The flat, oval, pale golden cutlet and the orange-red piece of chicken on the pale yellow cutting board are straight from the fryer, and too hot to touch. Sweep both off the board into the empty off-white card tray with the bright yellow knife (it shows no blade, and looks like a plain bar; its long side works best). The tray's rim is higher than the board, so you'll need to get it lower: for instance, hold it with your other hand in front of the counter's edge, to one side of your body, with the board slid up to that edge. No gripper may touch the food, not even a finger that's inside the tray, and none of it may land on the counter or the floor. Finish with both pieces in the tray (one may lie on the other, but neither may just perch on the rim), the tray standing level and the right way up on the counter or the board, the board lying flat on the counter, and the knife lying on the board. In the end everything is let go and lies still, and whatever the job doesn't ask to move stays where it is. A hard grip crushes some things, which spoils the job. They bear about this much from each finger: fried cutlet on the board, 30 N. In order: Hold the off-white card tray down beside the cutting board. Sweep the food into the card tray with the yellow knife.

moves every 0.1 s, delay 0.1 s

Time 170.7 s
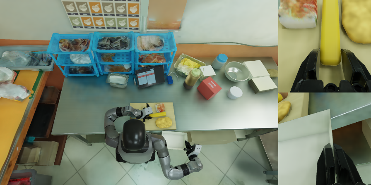C562 R588778299485542589594535499002e551748249 L532769343575566512516500401027e458746337

R488513505501495496498e496502499
R493509502500497497498e498497498
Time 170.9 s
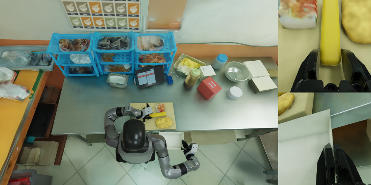C562 R585781301482541589594533504002e550749249 L532769343575566512516500401027e458746337

R495506502
R497502502
